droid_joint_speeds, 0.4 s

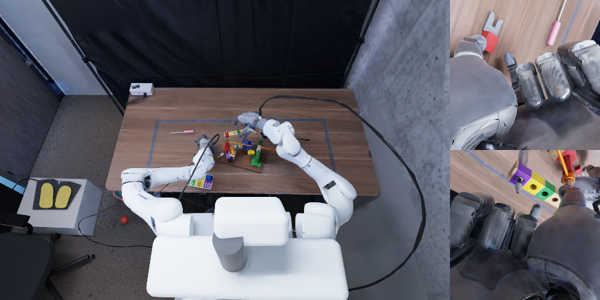R joints -26 -42 -37 -130 -34 -31 53, 525 0 259, -1 29 -96, -99 -13 -3, 37, tips -54 -142 240, -50 -187 240, -25 -147 137, -3 -149 133, 15 -155 126. L joints 0 52 101 -115 68 46 -50, 538 202 32, 11 61 -79, 99 -9 7, 32, tips -72 146 227, -73 188 228, -35 153 129, -16 156 127, 5 164 120. Camera -160 41 1321, 48 2 -88, -1 -100 -2

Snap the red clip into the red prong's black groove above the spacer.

[-0.02, 0.01, -0.04, 0.03, -0.03, 0.01, -0.04, 0.59, 0.000, 0.000, 0.000, 0.000, 0.000, 0.000, 0.000, 0.000, 0.000, 0.000, 0.000, 0.000, 0.000, 0.000, 0.000, 0.04, -0.03, 0.00, 0.07, -0.01, 0.00, 0.07, 0.67, 0.000, 0.000, 0.000, 0.000, 0.000, 0.000, 0.000, 0.000, 0.000, 0.000, 0.000, 0.000, 0.000, 0.000, 0.000]
